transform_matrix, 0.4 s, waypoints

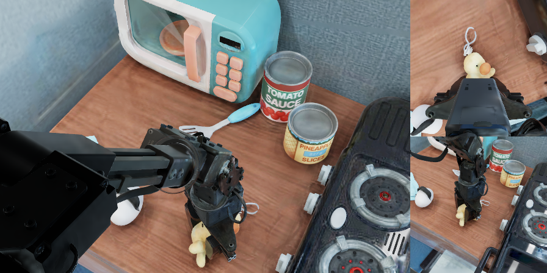R 245 8 22, 1 0 -100, -43 -90 -1, 30. Camera 18 -142 590, 49 33 -80, 56 -83 0
matrix: 0.903 -0.429 0.012 0.245 -0.429 -0.903 0.002 0.008 0.010 -0.007 -1.000 0.022; gripper: 0.030

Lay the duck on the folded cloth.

matrix: 0.949 -0.315 0.017 0.239 -0.315 -0.949 -0.001 0.031 0.016 -0.004 -1.000 0.077; gripper: 0.000
